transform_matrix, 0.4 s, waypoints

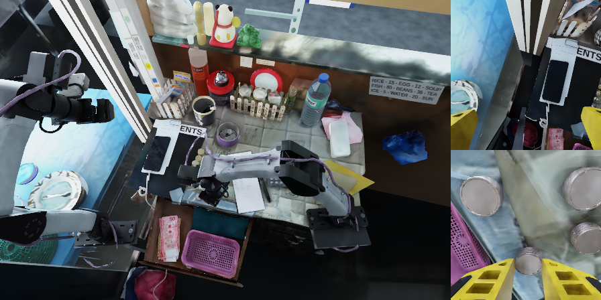R 103 15 23, -1 -2 -100, 82 -58 1, 24. L 272 351 328, 49 2 -87, 3 -100 0, 94. Camera -164 -21 870, 48 -1 -88, -6 -100 -2
right matrix: 0.577 0.817 -0.006 0.103 0.817 -0.577 -0.020 0.015 -0.020 0.007 -1.000 0.023; gripper: 0.024
left matrix: 0.870 0.031 0.492 0.272 0.026 -1.000 0.017 0.351 0.493 -0.002 -0.870 0.328; gripper: 0.094

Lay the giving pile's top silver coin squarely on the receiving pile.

right matrix: 0.577 0.817 0.000 0.103 0.817 -0.577 -0.002 0.015 -0.001 0.001 -1.000 0.029; gripper: 0.021
